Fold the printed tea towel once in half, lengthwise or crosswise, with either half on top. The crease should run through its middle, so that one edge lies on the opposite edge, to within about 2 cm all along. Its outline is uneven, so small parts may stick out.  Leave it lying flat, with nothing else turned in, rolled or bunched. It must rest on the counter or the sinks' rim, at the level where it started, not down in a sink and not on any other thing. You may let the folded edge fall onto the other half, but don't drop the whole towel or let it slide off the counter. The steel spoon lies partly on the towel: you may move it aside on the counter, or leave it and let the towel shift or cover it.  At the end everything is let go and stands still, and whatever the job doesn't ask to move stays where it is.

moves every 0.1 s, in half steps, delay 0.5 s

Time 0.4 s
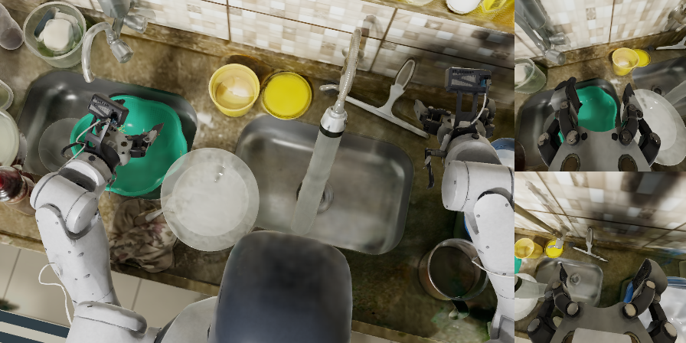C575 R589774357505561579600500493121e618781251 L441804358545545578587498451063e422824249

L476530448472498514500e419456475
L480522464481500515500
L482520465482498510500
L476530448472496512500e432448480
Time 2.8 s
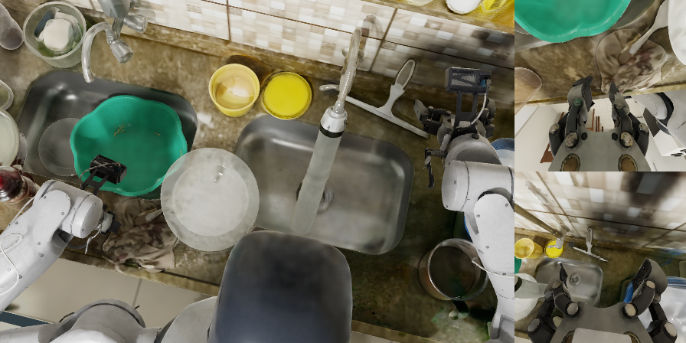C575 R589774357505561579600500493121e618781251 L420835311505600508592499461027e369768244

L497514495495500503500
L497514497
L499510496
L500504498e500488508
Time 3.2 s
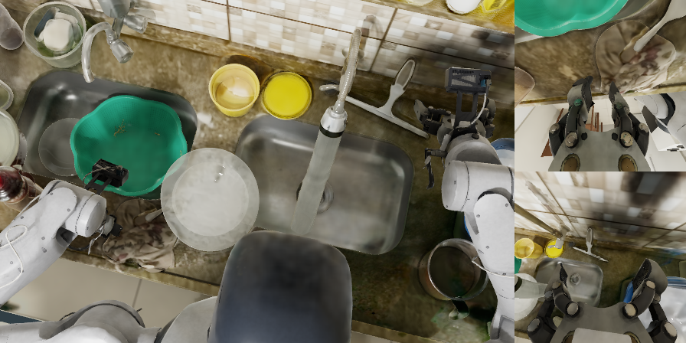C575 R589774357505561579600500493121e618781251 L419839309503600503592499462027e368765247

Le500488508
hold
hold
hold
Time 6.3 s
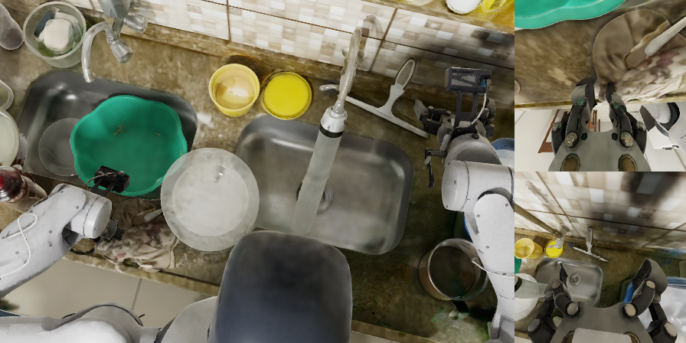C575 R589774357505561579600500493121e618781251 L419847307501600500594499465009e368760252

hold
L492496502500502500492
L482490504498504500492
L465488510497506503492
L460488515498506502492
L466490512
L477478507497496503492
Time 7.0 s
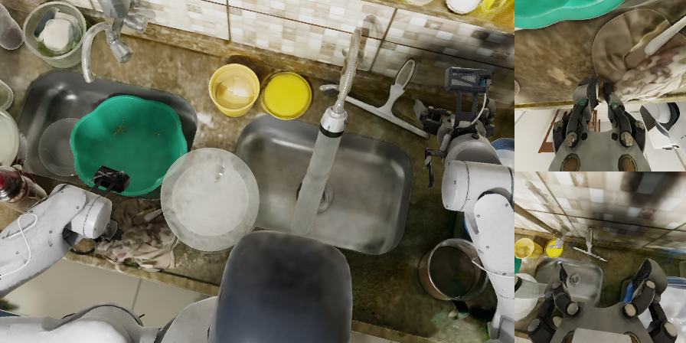C575 R589774357505561579600500493121e618781251 L419847307501600500593499464008e368760252

L487466505493494504492e500490510
L499466506494494501492
L504474501497492503492
L504488499
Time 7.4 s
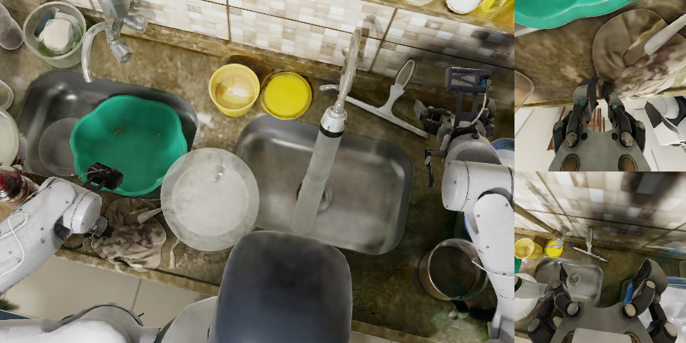C575 R589774357505561579600500493121e618781251 L413844309500600498592499460009e368760250

L503494503
L500498502
hold
hold
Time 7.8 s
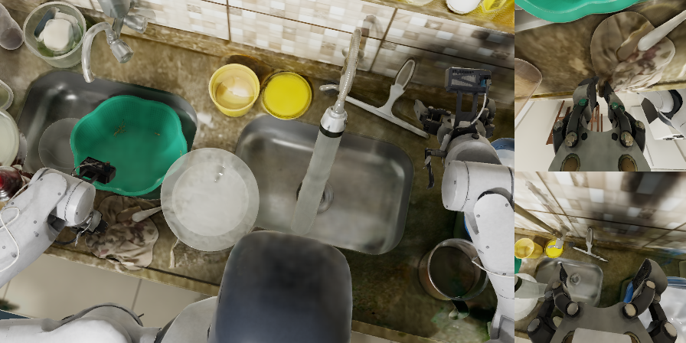C575 R589774357505561579600500493121e618781251 L411839309499600494593499464009e368759250

hold
L508488500498498500492
L514476497498496500492
L532466495498492500492
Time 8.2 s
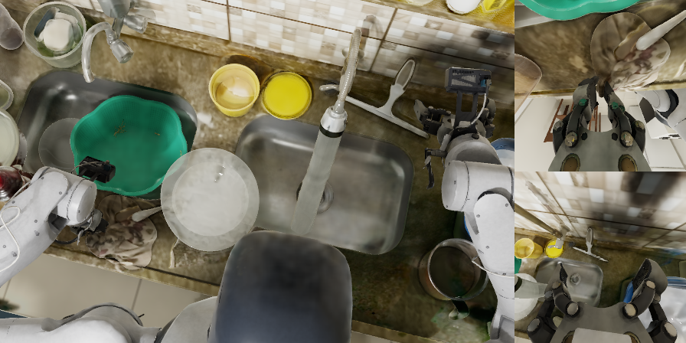C575 R589774357505561579600500493121e618781251 L412838309498600494594500465009e368759251

L547460490498488500492
L557470489500488500492
L560484484500490500492
L564500484500492500492
L562512484502492500492
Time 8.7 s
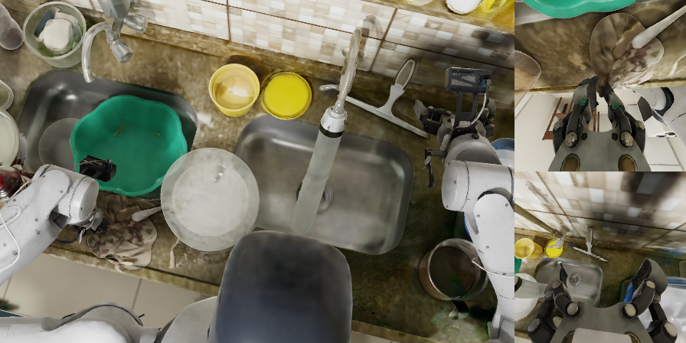C575 R589774357505561579600500493121e618781251 L414835308498600492595499469009e368759253

L536510488
L526518490498498500492
L529526491500494500492
L526526488
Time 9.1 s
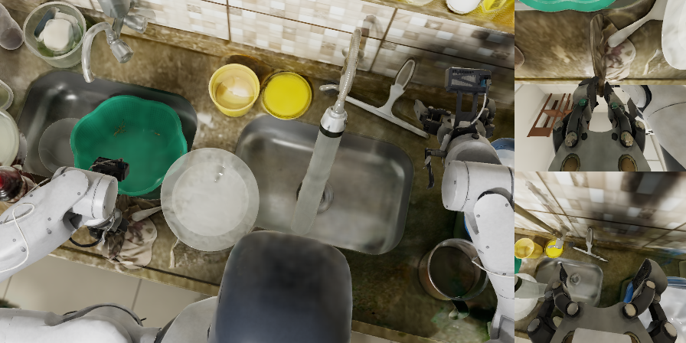C575 R589774357505561579600500493121e618781251 L426830306499600492598499479009e368756259

L520524489500496500492
L514522491
L510520492500496500492
L508516492
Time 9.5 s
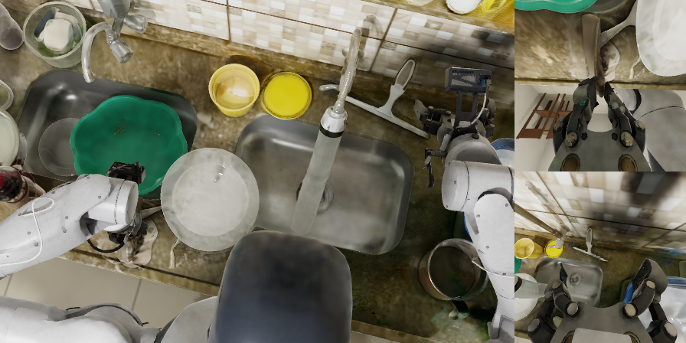C575 R589774357505561579600500493121e618781251 L434832305500600493599499483009e370754267

L508514492500498500492
L505510495
L505512495500496500492
L505514497
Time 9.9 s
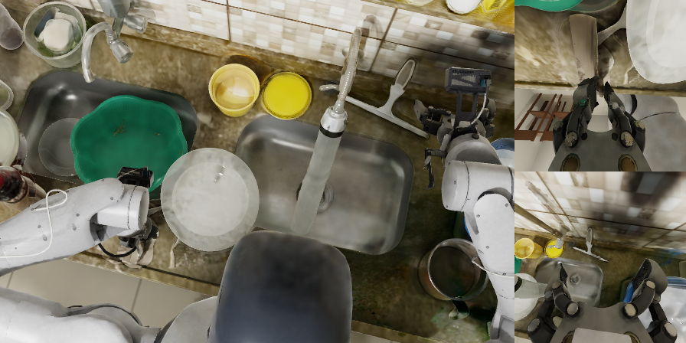C575 R589774357505561579600500493121e618781251 L438837303500600494599499486009e371753271

L505512495500498500492
L501508496
L499506496
L499504494
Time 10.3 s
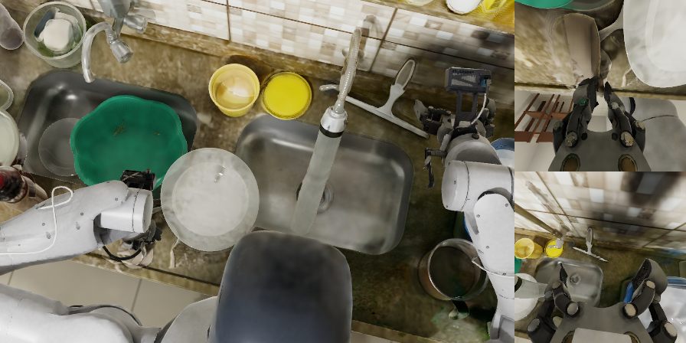C575 R589774357505561579600500493121e618781251 L440839303500600495599499489009e372753273

L497504495
L497504497
L497504497
L497504497
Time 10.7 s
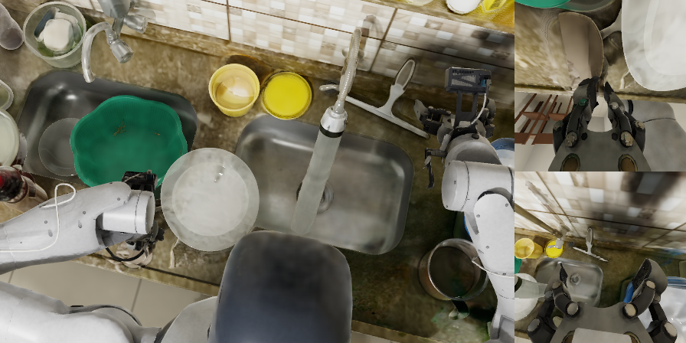C575 R589774357505561579600500493121e618781251 L441840303501600495600499490009e372753274

L497504497
L497502497498498500516
L497502497498498500516
L497488497498500500513
L497472497498502500500
L483452506502508500500
L469440509502512500500
L458452515508508498500
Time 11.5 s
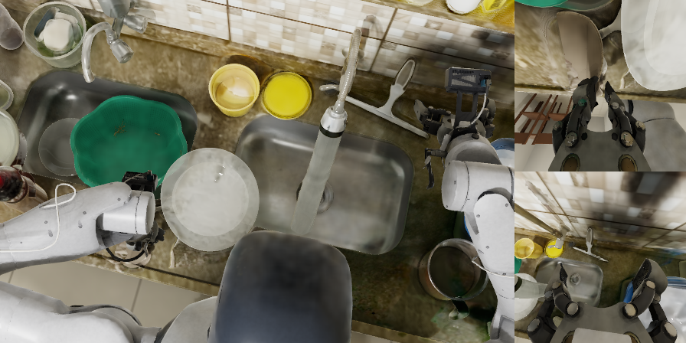C575 R589774357505561579600500493121e618781251 L440841302501600495600499490021e372753273

L457472518512506497500
L462484513510504498500
L472486510508504498500
L477488507506504499500
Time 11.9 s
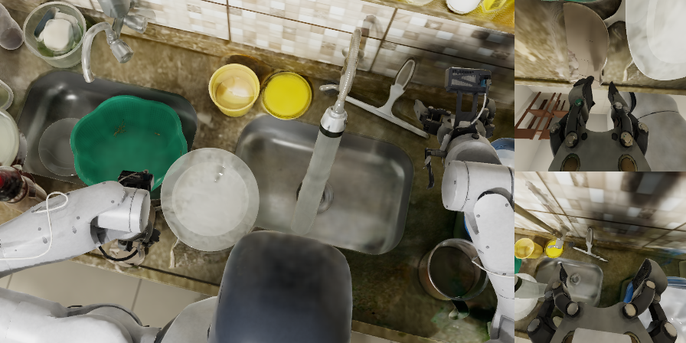C575 R589774357505561579600500493121e618781251 L437834302500600493599499486024e371754269

L481490506506504499500
L485492505
L486494503504502499500
L487494505
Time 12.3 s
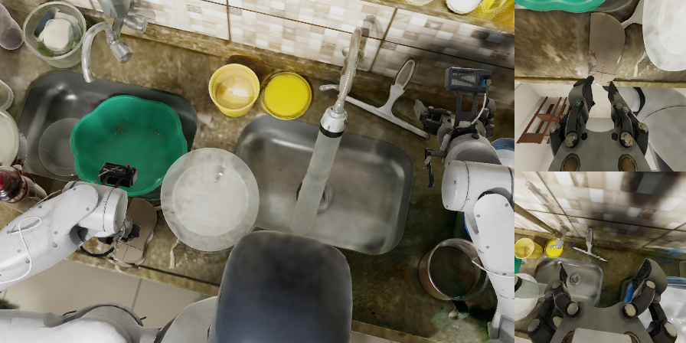C575 R589774357505561579600500493121e618781251 L429829304500600499598499481024e368757257

L489494505504502499500
L487494505
L491494504
L495496503
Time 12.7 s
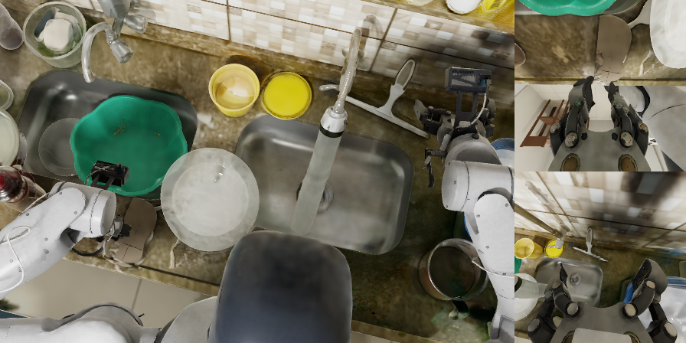C575 R589774357505561579600500493121e618781251 L425827305501600502598499478024e368759251

hold
hold
hold
hold
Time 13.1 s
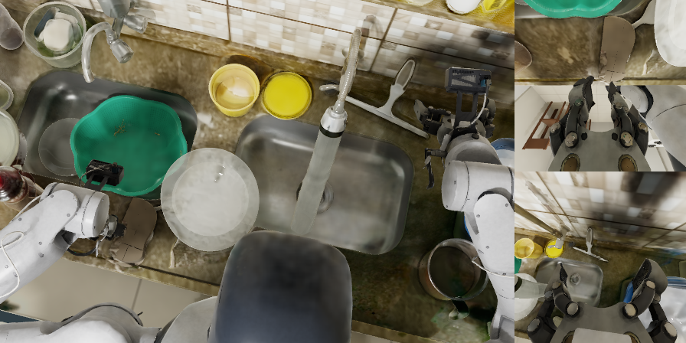C575 R589774357505561579600500493121e618781251 L423826306502600503597499476024e368760247

hold
hold
hold
hold
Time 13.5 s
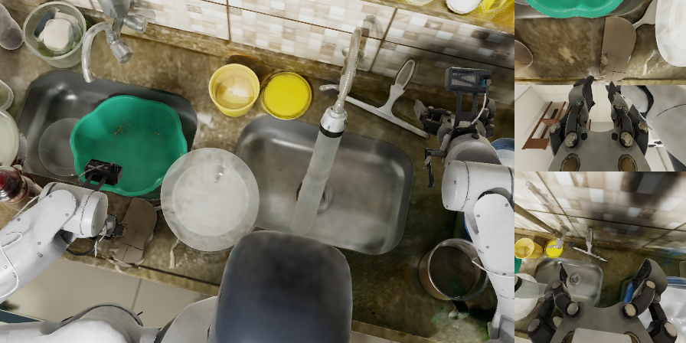C575 R589774357505561579600500493121e618781251 L423826306502600503597499476024e368760247

hold
hold
hold
hold
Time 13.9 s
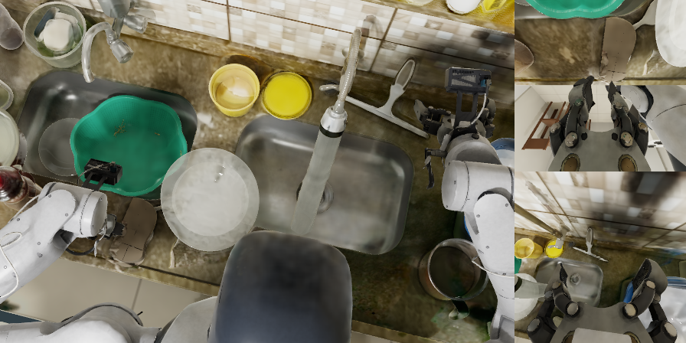C575 R589774357505561579600500493121e618781251 L422826306502600504597499477024e368760247

hold
hold
hold
hold
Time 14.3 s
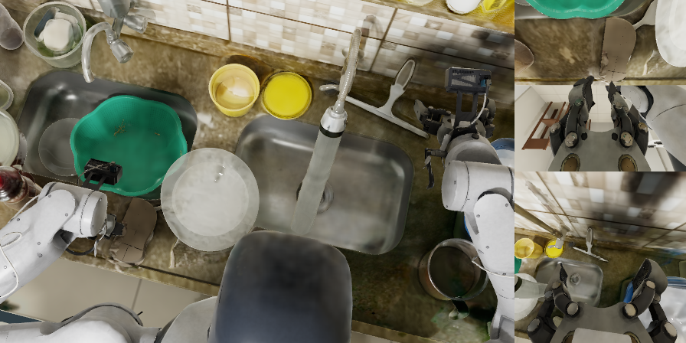C575 R589774357505561579600500493121e618781251 L422826306502600504597499477024e368760247

hold
hold
hold
hold
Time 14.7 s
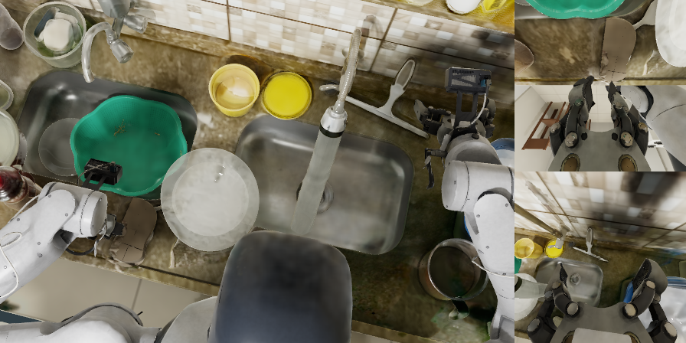C575 R589774357505561579600500493121e618781251 L422826306502600504597499477024e368760247

done
